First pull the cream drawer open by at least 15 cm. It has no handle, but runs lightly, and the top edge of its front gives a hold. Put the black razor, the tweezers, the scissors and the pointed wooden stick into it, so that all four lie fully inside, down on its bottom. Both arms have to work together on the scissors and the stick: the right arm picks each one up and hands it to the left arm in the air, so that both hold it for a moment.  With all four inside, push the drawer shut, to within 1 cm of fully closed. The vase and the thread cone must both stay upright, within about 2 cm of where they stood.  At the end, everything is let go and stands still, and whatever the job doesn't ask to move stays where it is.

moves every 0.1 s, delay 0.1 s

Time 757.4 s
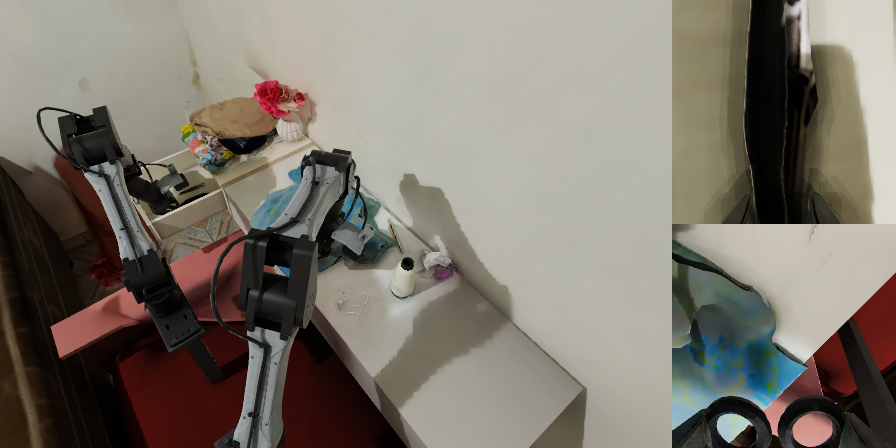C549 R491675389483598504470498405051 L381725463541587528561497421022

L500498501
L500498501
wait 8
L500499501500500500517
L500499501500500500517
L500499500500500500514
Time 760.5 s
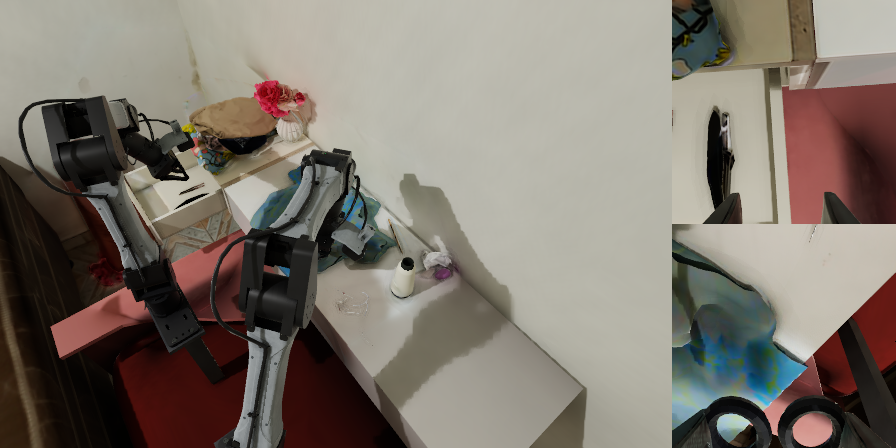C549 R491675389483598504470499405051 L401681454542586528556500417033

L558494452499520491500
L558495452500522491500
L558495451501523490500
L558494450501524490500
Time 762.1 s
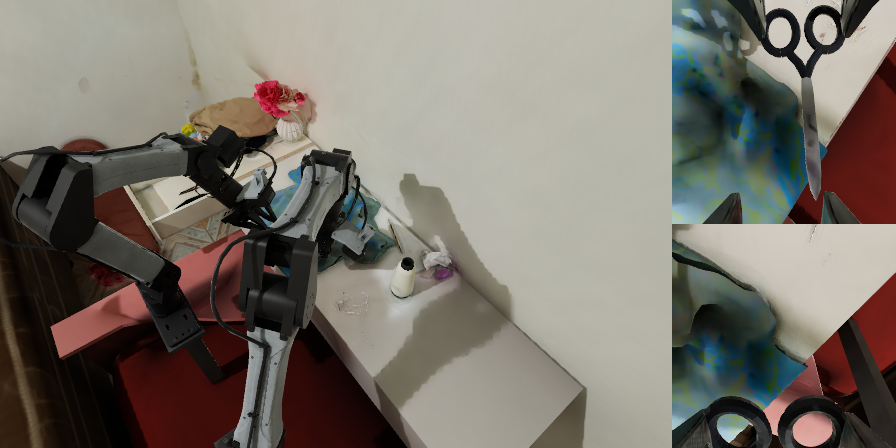C549 R491675389483598504470499405051 L468668400569569480471502404033

L505505488495502500500
L501506492496501500500
L501506493496501500500
L501506493497502500500
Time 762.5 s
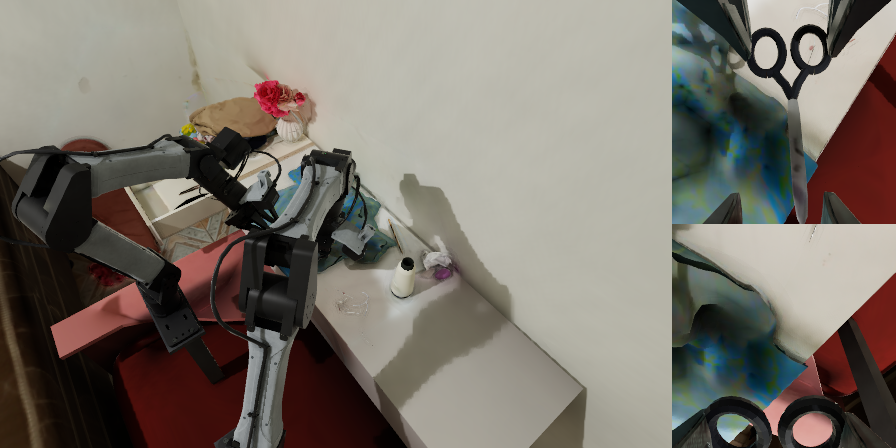C549 R491675389483598504470499405051 L470668398569569478470500405033

L501506493497502500500
L500505494
L500504496
L500503498
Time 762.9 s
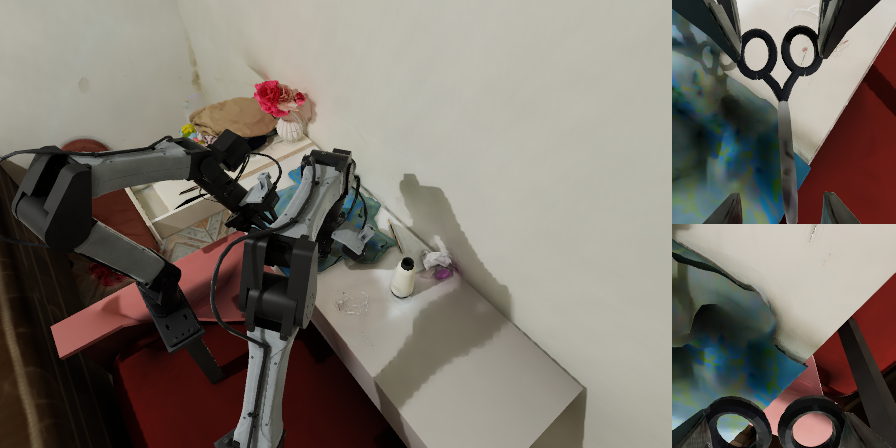C549 R491675389483598504470499405051 L470668397569568476469499405033

L500503499
L500502500
hold
hold
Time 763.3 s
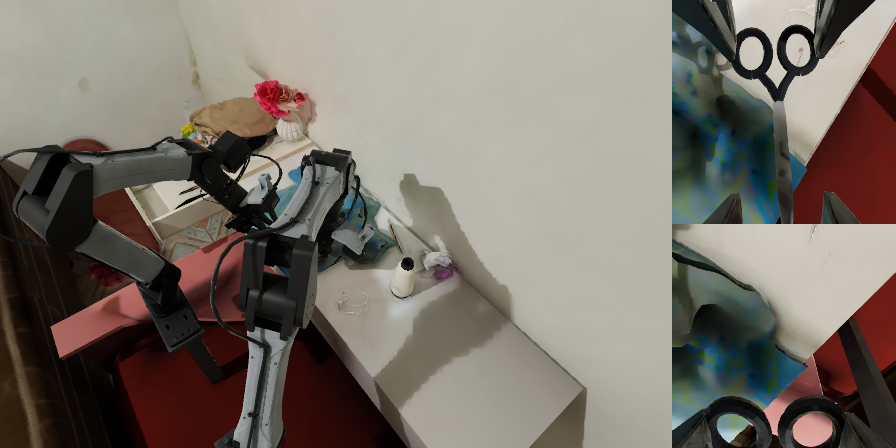C549 R491675389483598504470499405051 L470669396569568475469497405033

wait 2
L503504499500499500500
L507508498500498500500
L510514495499495501500
L511518494498493502500
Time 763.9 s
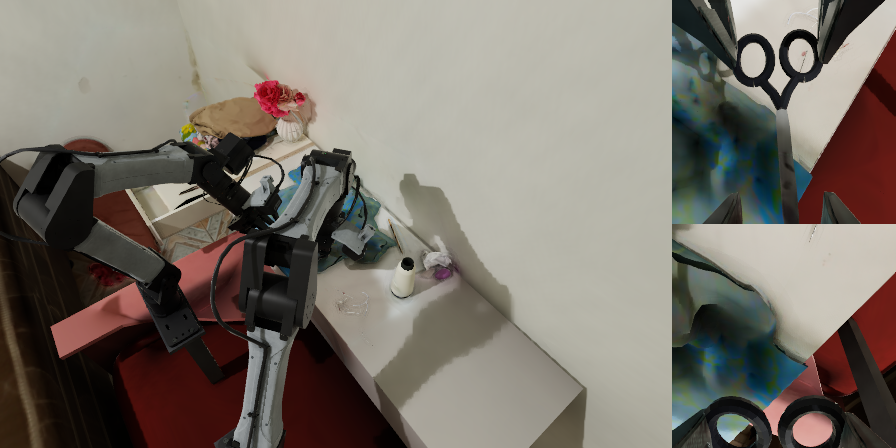C549 R491675389483598504470499405051 L472670396571567476468500405033

L510518495497492503500
L508516497498492504500
L507513499498493504500
L506513500498494504500
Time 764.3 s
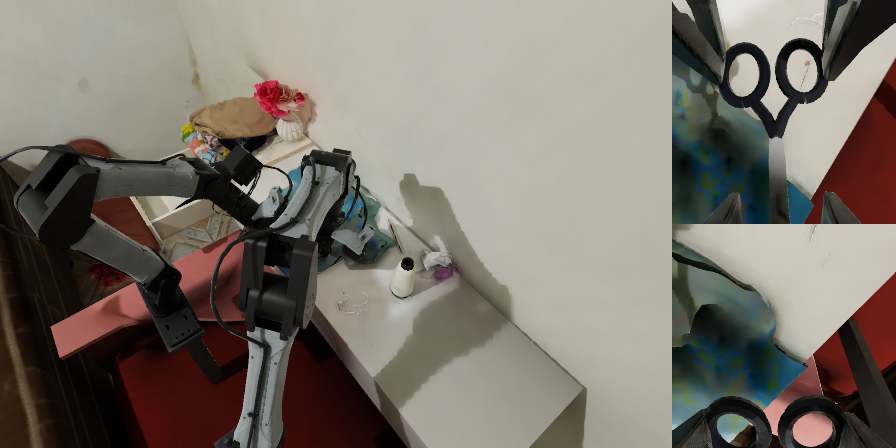C549 R491675389483598504470499405051 L477675393572566478471500404033

L502510502498495504500
L499507502499496504500
L498504504500497503500
L498503503501497502500
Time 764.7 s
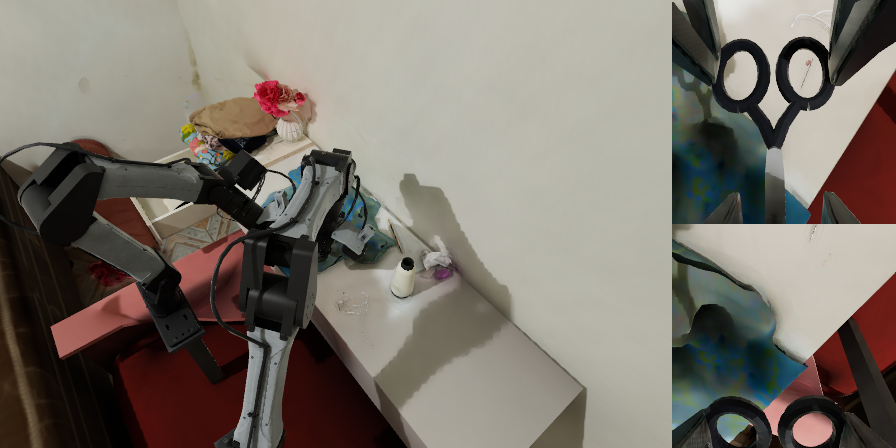C549 R491675389483598504470499405051 L478677393571567478473498404033

L499503504501497502500
L499503504501498502500
L499501503
L499500502
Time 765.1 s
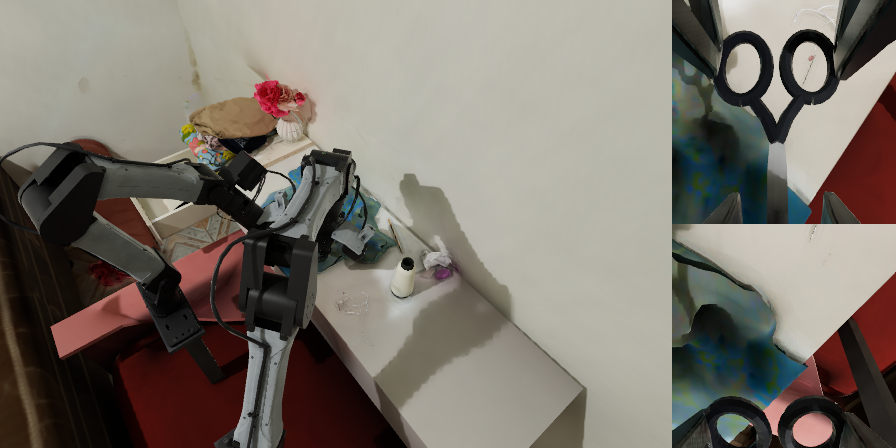C549 R491675389483598504470499405051 L478678393571568479474497403033

hold
hold
L500499501500500500468
L500499501500500499468
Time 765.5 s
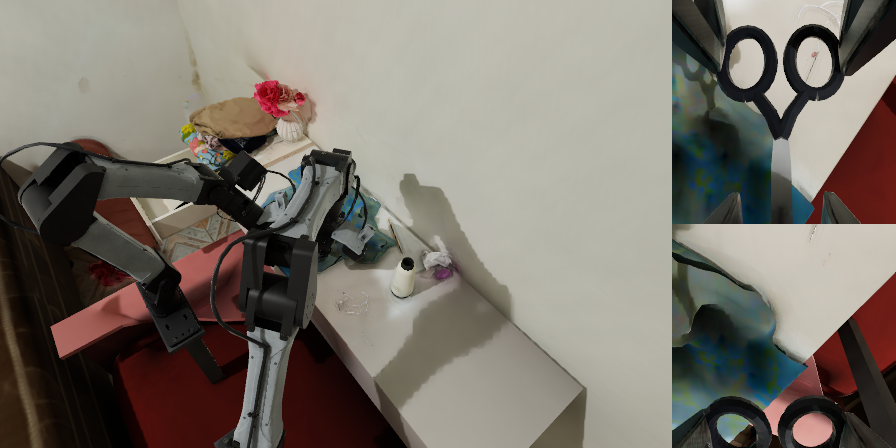C549 R491675389483598504470499405051 L478678393570568480475498403022

L500499500500500499491
L500499501500500500494
L501499501500500500494
L501499501500500499494
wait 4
R500501499500500500523
